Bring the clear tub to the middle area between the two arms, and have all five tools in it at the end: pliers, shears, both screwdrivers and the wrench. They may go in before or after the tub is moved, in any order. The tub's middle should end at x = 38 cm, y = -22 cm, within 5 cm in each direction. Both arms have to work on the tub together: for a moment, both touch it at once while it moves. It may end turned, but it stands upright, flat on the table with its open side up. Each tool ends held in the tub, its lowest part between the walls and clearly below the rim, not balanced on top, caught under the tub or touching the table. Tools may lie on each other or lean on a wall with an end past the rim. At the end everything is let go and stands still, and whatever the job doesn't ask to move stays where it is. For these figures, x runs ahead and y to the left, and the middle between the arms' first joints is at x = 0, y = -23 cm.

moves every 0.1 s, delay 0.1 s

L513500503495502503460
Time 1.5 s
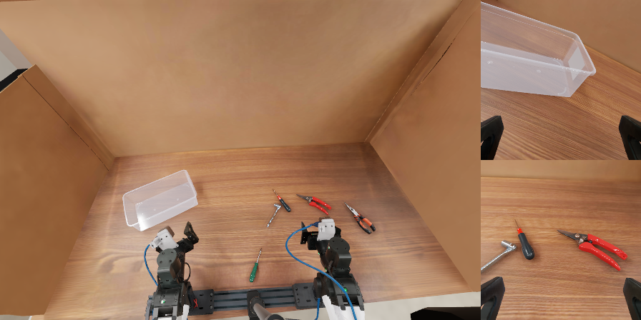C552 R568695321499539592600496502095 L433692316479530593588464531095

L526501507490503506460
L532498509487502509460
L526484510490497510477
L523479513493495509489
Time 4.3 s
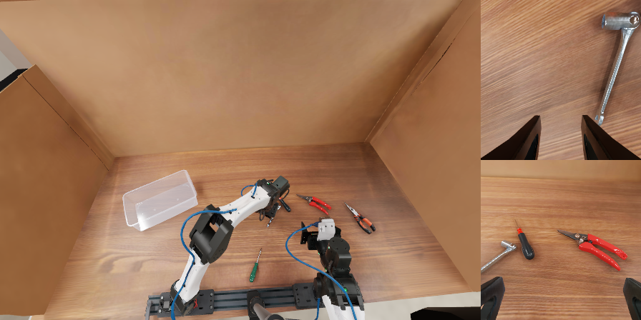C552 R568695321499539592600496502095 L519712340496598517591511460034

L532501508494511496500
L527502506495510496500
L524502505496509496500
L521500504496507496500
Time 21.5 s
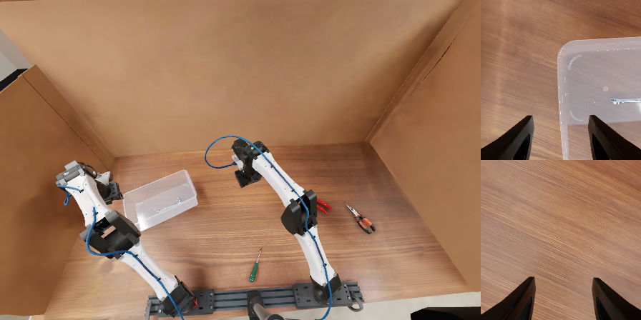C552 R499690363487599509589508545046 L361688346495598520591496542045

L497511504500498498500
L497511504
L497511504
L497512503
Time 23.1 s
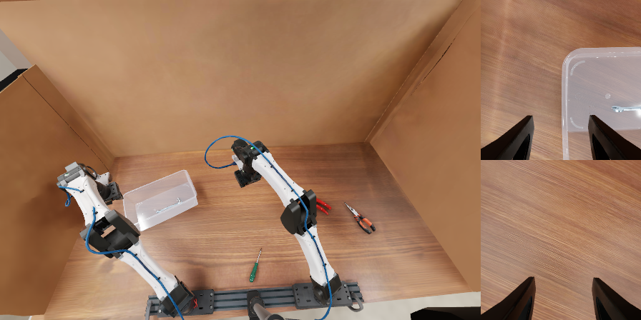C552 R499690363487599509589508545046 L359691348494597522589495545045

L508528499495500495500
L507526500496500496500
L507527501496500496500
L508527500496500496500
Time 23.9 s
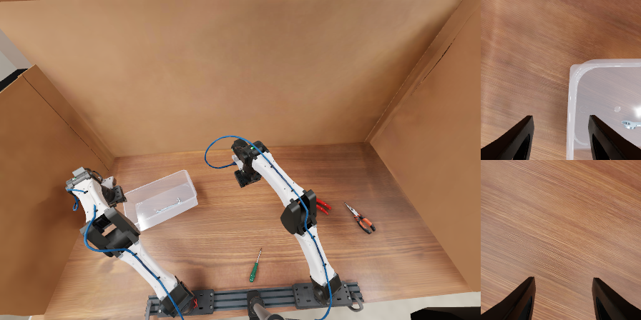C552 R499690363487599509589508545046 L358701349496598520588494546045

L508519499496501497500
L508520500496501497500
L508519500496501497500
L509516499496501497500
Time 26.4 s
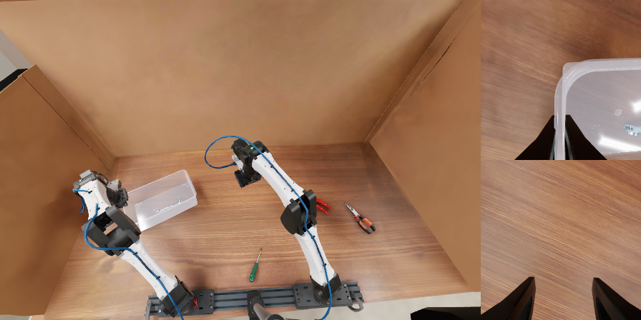C552 R499690363487599509589508545046 L360708349499598518588493546007

L544500497
L549500497
L550500497
L550499496
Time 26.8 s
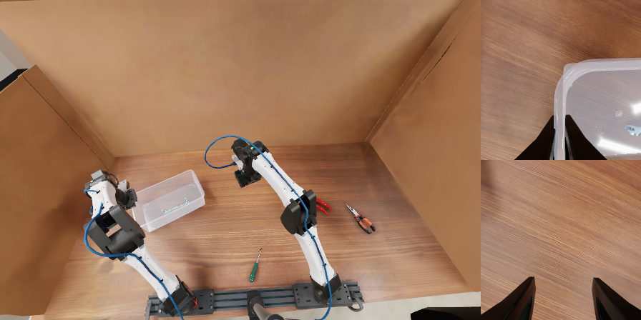C552 R499690363487599509589508545046 L372708348497598518588494547007

L549499496
L549499495
L548499495
L548499495
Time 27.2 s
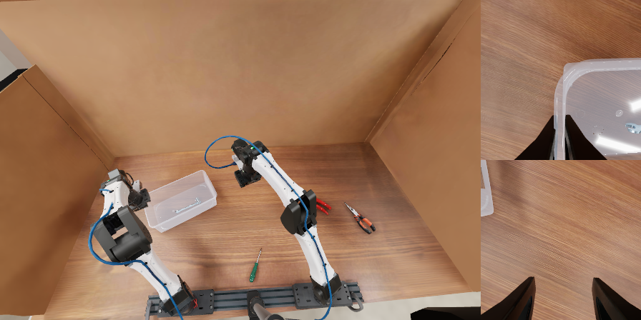C552 R499690363487599509589508545046 L386708347498598518588494546007

L547498495
L547498495
L545498495
L532498496
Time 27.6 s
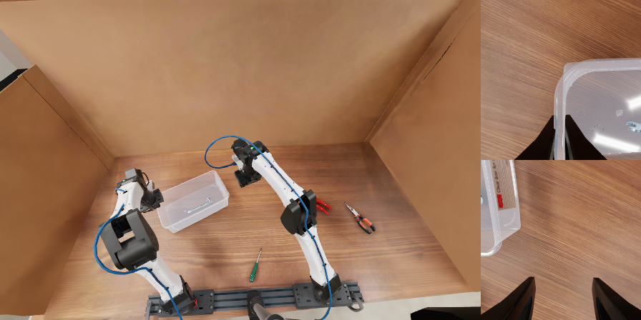C552 R499690363487599509589508545046 L400708347498599517589494546007

L528498496
L525498496
L527498497
L524498497
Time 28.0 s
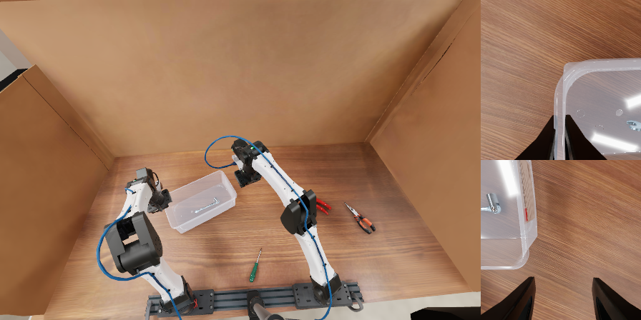C552 R499690363487599509589508545046 L409708346498599517588494547007

L520497497
L518497497
L517497498
L516498498
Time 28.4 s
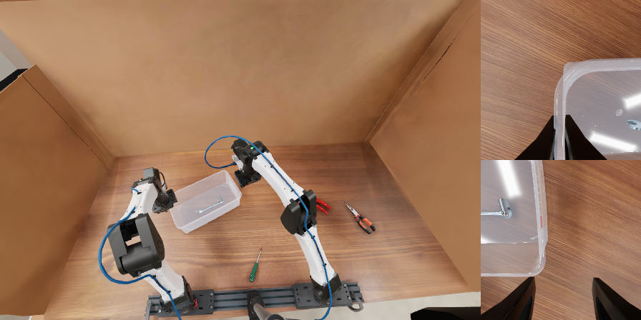C552 R499690363487599509589508545046 L414708346498599517588494547007

L515497498
L515497498
L513497498
L510497498
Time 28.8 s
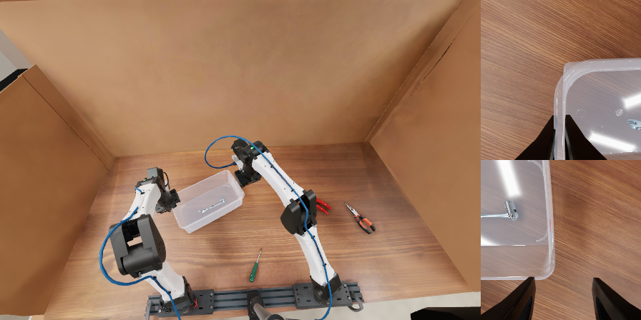C552 R499690363487599509589508545046 L417708346498599517588494548007

L508497498
L507497498
L507497498
L505497498
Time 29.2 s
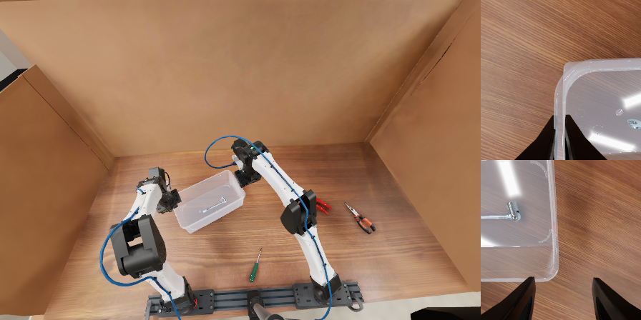C552 R499690363487599509589508545046 L418708346498599517588494548007

L503497499
L501497500
L500498500
L500497501
L500498500
L500498501
L499498501
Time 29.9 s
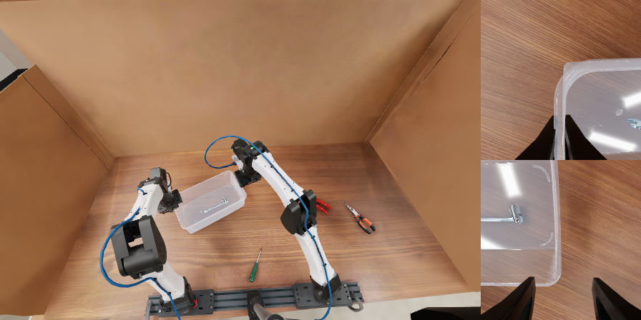C552 R499690363487599509589508545046 L419708345498599517588494547007

L499498501
L499498501
L499498501
L499498501
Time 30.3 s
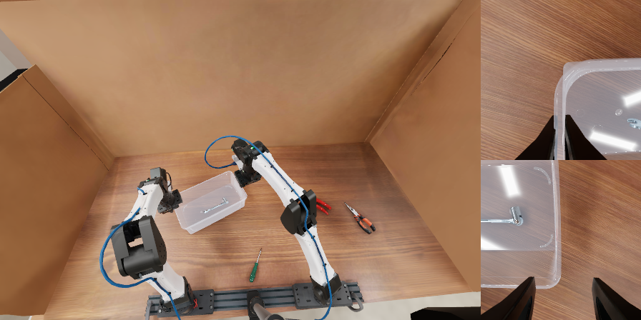C552 R499690363487599509589508545046 L419708345499599517589493546007

L499498501
L499498501
L499498501
L499498501
L499498501
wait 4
R495511500499499500500
R490522501498498499500
R491522500498498498500
R493528497496499497500
R495526498496499498500
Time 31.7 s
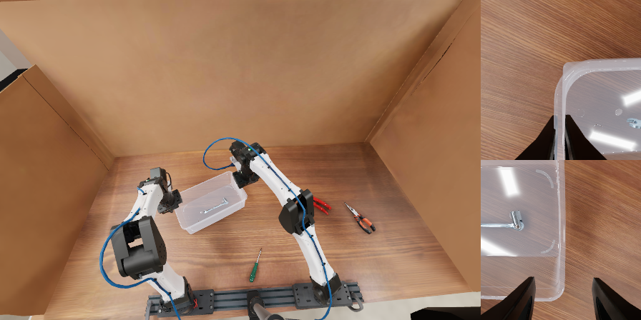C552 R497694364487599509588508546046 L419708345499599517589493546007

R497526498496500498500
R498527497495500497500
R499525496496500497500
R499521496496500498500
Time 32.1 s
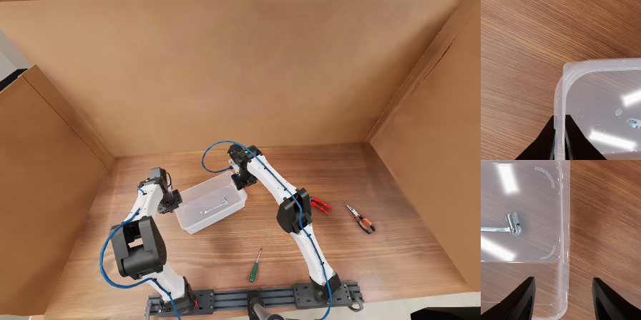C552 R496700365488599507588507547046 L419707345499599517589493546007

R500517496497500498500
R500517497497500498500
R500519496497500498500
R500520496497500498500
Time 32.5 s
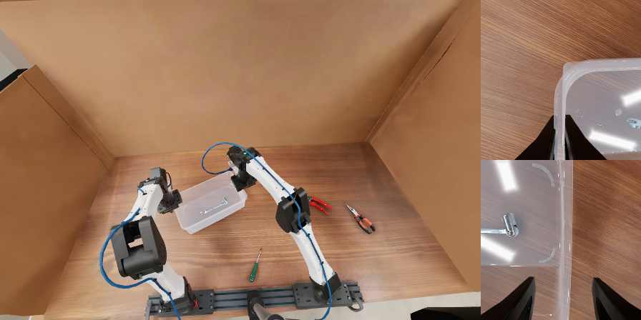C552 R495703365489599506588507547046 L419707345499599517589493546007

R500516495497500498500
R501513495497500498500
R501511496497500498500
R501510496497500498500
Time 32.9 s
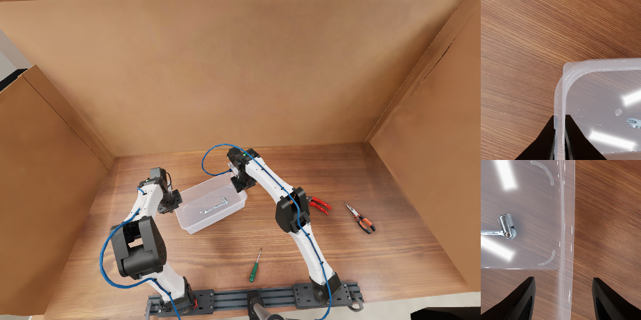C552 R495705365489599505588507547046 L419707345499599517589493546007

R500509496
R500506497
R500502497
R500502497
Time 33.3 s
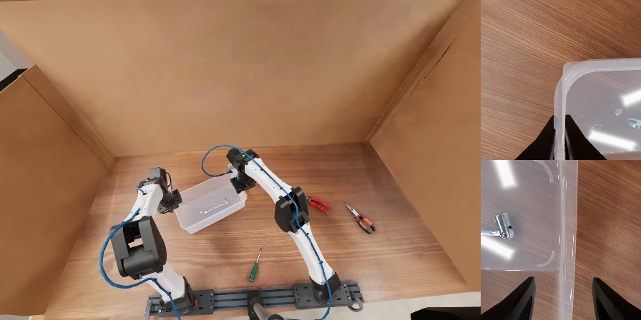C552 R495707364490599503588507547046 L419707345499599517589493546007

R501502498
R501502499
R501502499
R501502499
R501502499
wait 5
R500500500500500500460
R500500500500500500460
R500500500500500500478
R499500499500500501491
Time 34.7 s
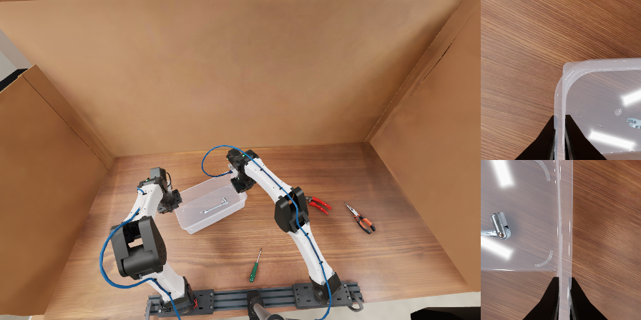C552 R495707364491600504588506546009 L419707345499599517589493546007

R499500499500499501492
R499500498499499500492
R503491498
R506482499
R517479499 L504492500
R526479501502499502492 L505482502
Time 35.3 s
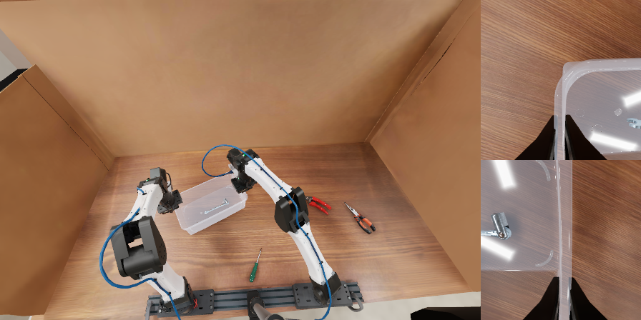C552 R496707363492600502589506545008 L420707345500599516589493545007

R536481500503498502492 L516480502
R545479501504497501492 L526480502502498501494
R550479503505496499492 L530485501503497502494
R550480504506496499492 L531488500503496502494
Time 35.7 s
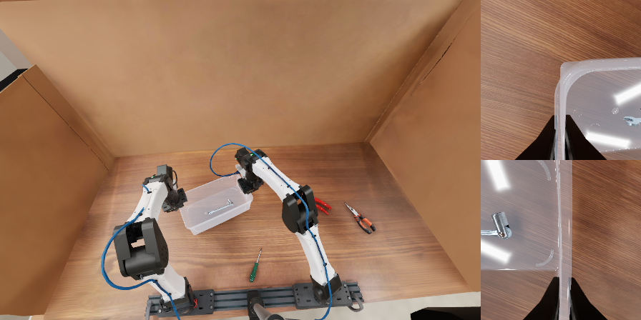C552 R504706361489599498590511543008 L428704345501599514590493543007

R549482504506495499492 L531491499503496502494
R549485502505495498492 L532495496502496501494
R546489501504495498492 L532497494501496501494
R542493500504494497492 L531499493500495501494
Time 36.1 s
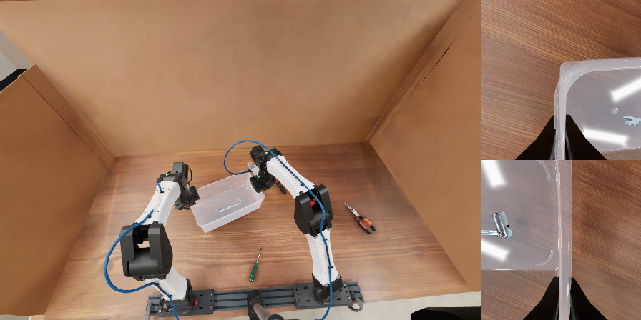C552 R517704362488599500590511542008 L440702346500599516591493542007

R530494500504494497492 L519500493500495501494
R523498501504495497492 L515503493500495501494
R520501502504495496492 L516505493500496500494
R519500501504496496492 L514506494500495500494
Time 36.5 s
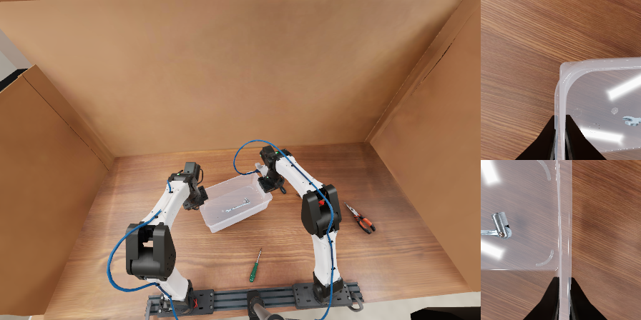C552 R524706362486599499589513543008 L448702345498599516590495542007

R518500502505496495492 L513508495501496499494
R517500502505496495492 L511510497501496499494
R515502501504496494492 L510513495500496498494
R514503500503496495492 L510513495500496498494
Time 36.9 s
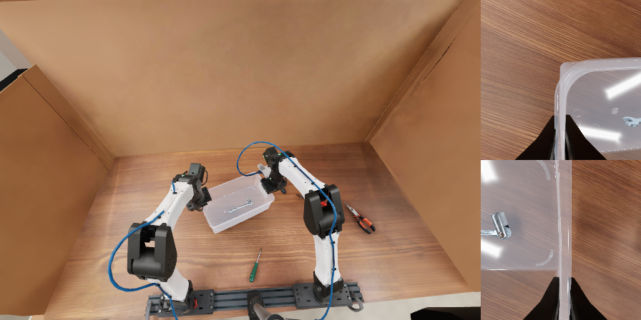C552 R527708362485599501589513543008 L450703345497599517590496543007

R512503500502496495492 L509514494499496498494
R511503499502496495492 L510516493498496498494
R510503499501496495492 L510518493498496499494
R510503499501496495492 L510520493498496499494
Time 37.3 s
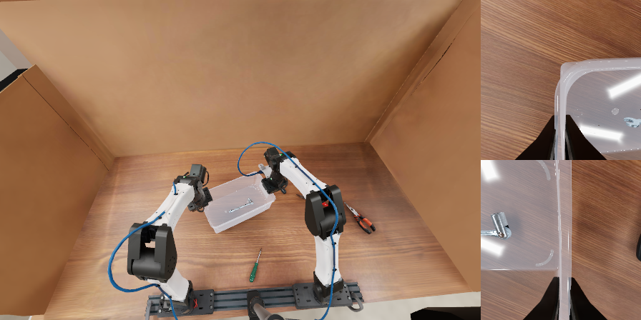C552 R528707362486599502590511543008 L451704346497598518590495543007

R508503499501496496492 L509518493497496499494
R507503498500496497492 L508516492497496499494
R506503498500496497492 L508515493497497499494
R506503498500496497492 L507515492497497499494
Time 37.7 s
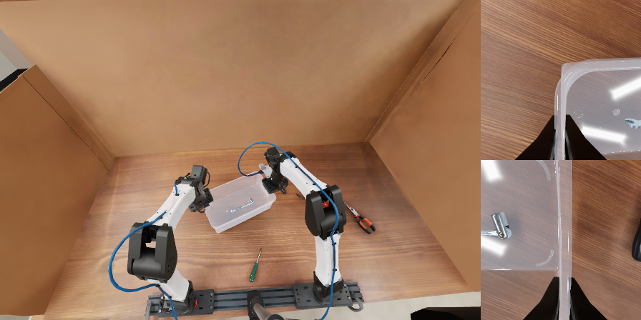C552 R529707362487599503590510543008 L452705346497598519590494543007

R506503498500496497492 L507515492497497499494
R506503498500496497492 L507515493497497499494
R506503499500496497492 L507514492497497499494
R506503499501496497492 L507514492497497499494
R505503499501496497492 L507514493497497499494
R506503498500496497492 L507514493497497499494
R506503498500496497528 L507514493497497499530
R506503498500496497528 L507514493497497499530
R505502499501497497519 L506515490495498499520
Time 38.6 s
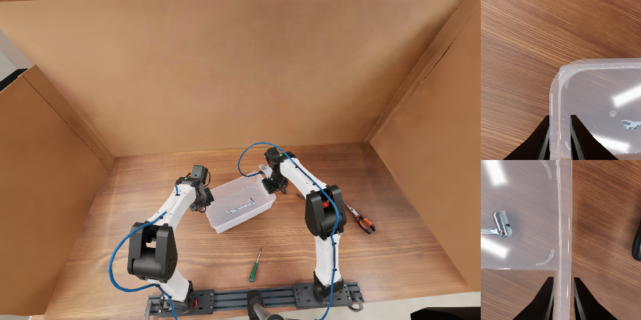C552 R529708362488599502589510544025 L453705347497598521589493544025

R503498502 L500514488494499500500
R502497503 L499511492495500500500
R500496503 L499509494496501501500
R501484502 L499494494
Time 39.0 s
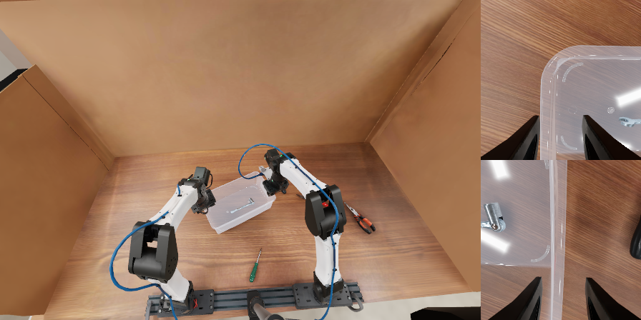C552 R530709361491600501588508547035 L454707345498598519588493547035

R502471501 L499479492
R502458504503500502500 L500464496
R501448511506500503500 L502449505506501499500
R505449516506501502515 L501442510509501498500
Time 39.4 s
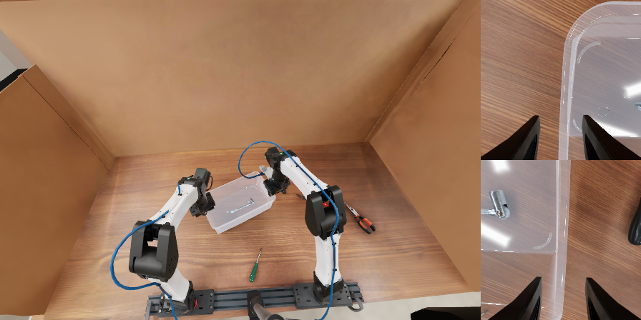C552 R531704359492600497588508547035 L454706339496600508588499547035

R508453521506502501515 L498441510510500498500
R517470530505503499507 L484453510509500499500
R525489536502503497500 L472465510508501499500
R528509535499503496500 L461475509507501499500
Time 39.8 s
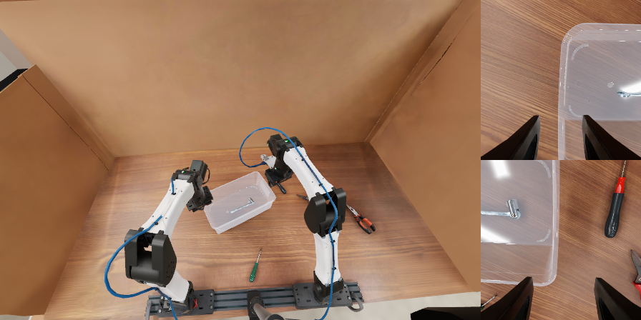C552 R533690364492600501588506547049 L452694340497599511588497547035

R526518533500503496500 L459479508506503500500
R522524527501502497500 L461480507507505500500
R518525522501502497500 L464480507507505500500
R513517516 L475479507507506500500
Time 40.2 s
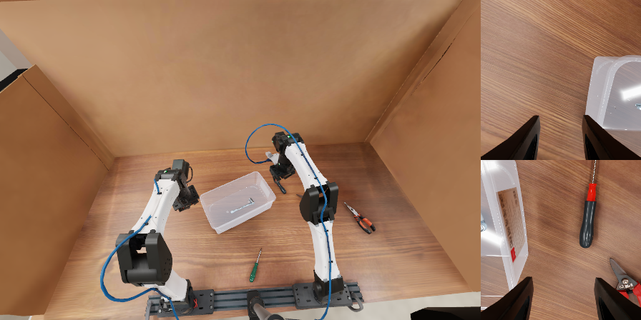C552 R540698372497600497589504545049 L439693340497599510586497550035

R510517513 L488479508507505500500
R509517512 L496480508507505500500
R510520509 L497481507507504501500
R511521504498502499500 L497481506506503501500
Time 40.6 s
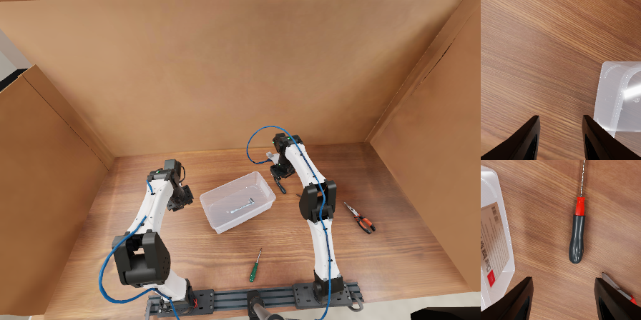C552 R542703377498600500589502545049 L435693340498599511588496548035

R510519503498502499500 L497481506506502501500
R508516504 L497484505506501501500
R508514504 L497489503504501500500
R508514504 L498495502
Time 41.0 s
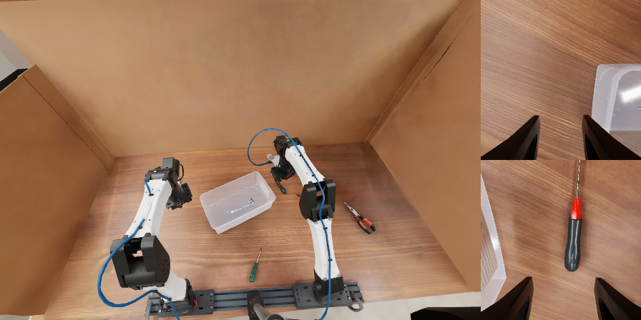C552 R543707378499600499589501545049 L434689341498599516589495546035

R508514503
R508515503499503499500
R508513503498503499500
R507510502498502499500
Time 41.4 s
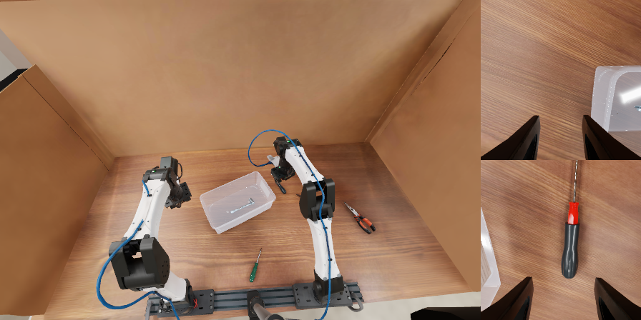C552 R544710378499600499589501545049 L434688342498598517589494545035

R506507502
R506502503
R506500503
R505500503
